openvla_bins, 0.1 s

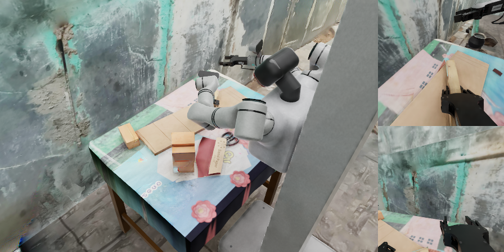R 191 -347 1614, -85 -12 52, 48 -59 65, 64. L 113 -110 1559, 15 20 97, 97 18 -18, 38. Camera 1040, 0 -73 -69

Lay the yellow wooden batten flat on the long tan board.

128 128 128 128 128 128 255 129 130 130 128 128 128 0
